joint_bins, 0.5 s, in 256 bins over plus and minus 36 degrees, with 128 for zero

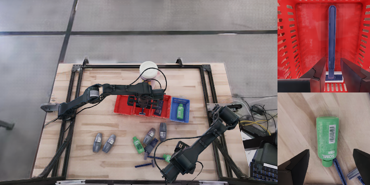R joints 43 119 93 -66 0 -107, -265 -174 76, 1 0 -100, -87 50 -1, 56. L joints 7 142 125 -74 0 -74, 54 -12 40, 0 1 -100, -15 -99 -1, 17. Camera -302 3 1050, 41 1 -91, 0 -100 -1

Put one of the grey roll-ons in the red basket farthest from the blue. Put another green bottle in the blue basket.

128 128 128 128 128 128 183 128 123 139 115 129 128 52
